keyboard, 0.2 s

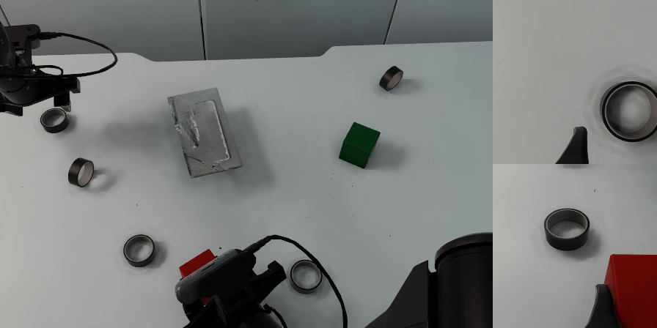R -58 608 233, -50 50 70, 82 1 58, 49. L -354 600 539, -4 94 34, 99 0 13, 75. Camera 667, 0 82 57, 100 0 0

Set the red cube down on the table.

R> x11 L> x1
